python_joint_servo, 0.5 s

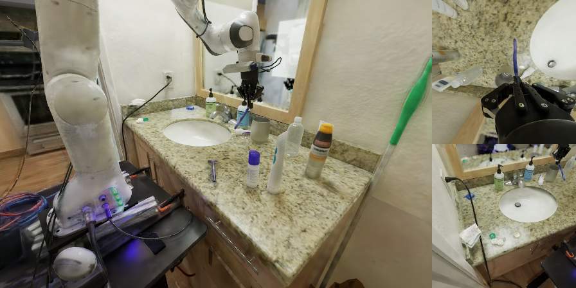R joints -6 12 -4 -110 -9 124 -1, 599 -136 174, 1 -14 -99, 9 99 -14, 7. Camera -101 -568 383, 66 60 -45, 68 -74 1
arm.servo_j([-0.103, 0.209, -0.077, -1.918, -0.153, 2.164, -0.026])
arm.gripper.move(0.007)

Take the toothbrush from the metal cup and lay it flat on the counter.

arm.servo_j([-0.122, 0.294, -0.078, -1.911, -0.061, 1.970, -0.011])
arm.gripper.move(0.000)
